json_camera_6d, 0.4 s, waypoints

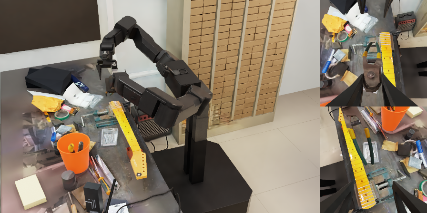R -285 -154 1988, -1 99 -16, -100 -1 0, 61. L -231 -84 1837, -30 24 92, 94 -8 32, 28. Base. Camera 1267, 0 -83 -56
{"right": {"position": [-0.285, -0.154, 1.988], "rotation": [-0.001, -0.163, -0.987, -1.000, -0.008, 0.002], "gripper": 0.061}, "left": {"position": [-0.231, -0.084, 1.837], "rotation": [-0.150, -0.967, 0.206, 0.943, -0.078, 0.324], "gripper": 0.028}, "base": [0.000, 0.000, 0.000]}

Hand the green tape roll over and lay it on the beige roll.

{"right": {"position": [-0.328, -0.157, 2.004], "rotation": [-0.133, -0.162, -0.978, -0.982, -0.114, 0.153], "gripper": 0.050}, "left": {"position": [-0.250, -0.066, 1.784], "rotation": [-0.180, -0.920, 0.347, 0.921, -0.034, 0.388], "gripper": 0.000}, "base": [0.000, 0.000, 0.001]}
